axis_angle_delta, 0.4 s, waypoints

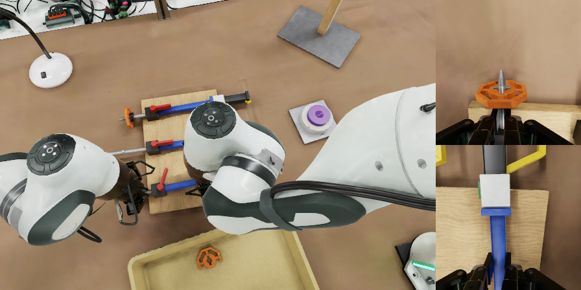R 341 8 47, 0 12 -99, -100 1 0, 18. L 345 160 45, 0 -14 -99, 100 -2 0, 11. Camera 156 3 778, 35 -8 -93, -24 -97 0

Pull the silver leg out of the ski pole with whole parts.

right position: 0.0 0.1 0.0; rotation: 0.80 -0.55 -0.25 0.1; gripper: 0.0
left position: 0.2 6.8 0.0; gripper: 0.0
